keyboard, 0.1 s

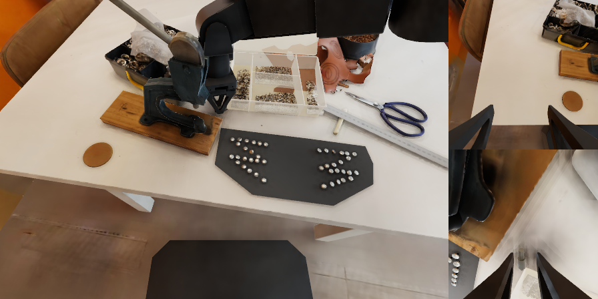R -12 368 334, 4 98 -18, -21 19 96, 27. L -428 204 192, 13 67 73, 99 -1 -17, 64. Base. Camera 383, 0 87 50, 100 0 0

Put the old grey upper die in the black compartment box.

R> a1 r1 x13
